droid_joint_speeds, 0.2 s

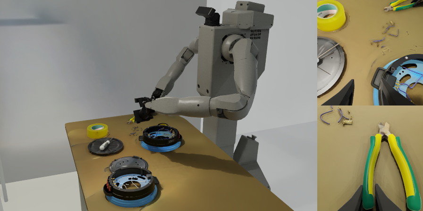R joints 26 -69 21 104 -48 7 7, 415 -354 15, 70 50 -52, 58 -82 0, 15. L joints 47 50 -65 -96 35 23 44, 580 67 175, 10 -76 -64, -99 -13 0, 33. Camera 1059 1696 882, -33 -88 -34, -94 35 0

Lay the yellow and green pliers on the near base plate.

[0.07, -0.09, -0.07, 0.09, -0.05, -0.02, -0.04, 1.00, 0.00, 0.00, 0.00, 0.00, 0.00, 0.00, 0.00, 0.63]
